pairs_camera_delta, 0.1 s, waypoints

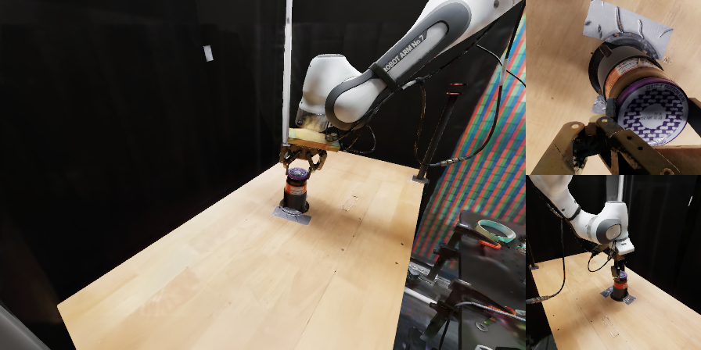R 113 -1 700, -13 81 57, -98 -18 3, 67. Camera 469, -1 -87 -49

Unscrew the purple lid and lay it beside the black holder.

position x=+25 y=+10 z=-20 rotation rx=+0.1 ry=-8.2 rz=-7.4 grip=-40
